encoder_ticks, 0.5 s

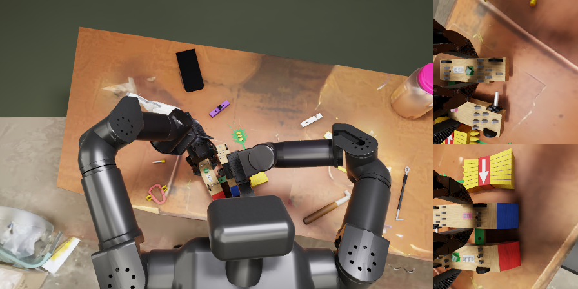R joints -76 -27 108 -105 48 -17 64, 352 -6 45, 24 8 -97, -34 94 -1, 46. L joints -105 20 -144 -95 -161 8 39, 352 84 46, -23 -12 -97, 44 -90 1, 46. Camera 13 58 1315, 32 -1 -95, -1 -100 1
1180,1741,3276,849,2591,1853,2781,46,856,2272,407,966,219,2143,2496,46

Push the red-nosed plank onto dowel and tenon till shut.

1180,1741,3276,850,2591,1852,2778,0,843,2284,398,939,214,2135,2488,0
